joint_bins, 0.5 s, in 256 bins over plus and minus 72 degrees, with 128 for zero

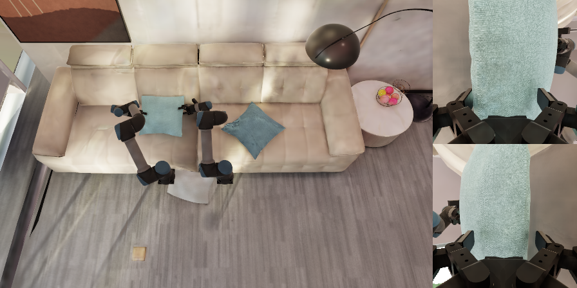R joints -177 -43 98 -156 -22 11, 630 148 483, 2 93 -37, 1 -37 -93, 85. L joints -152 -43 76 -80 -143 51, 572 479 489, 0 -90 -44, -3 -44 90, 85. Camera -914 -184 2895, 44 0 -90, 0 -100 0

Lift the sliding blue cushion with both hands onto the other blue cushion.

128 126 129 129 127 127 160 128 127 128 130 128 128 158
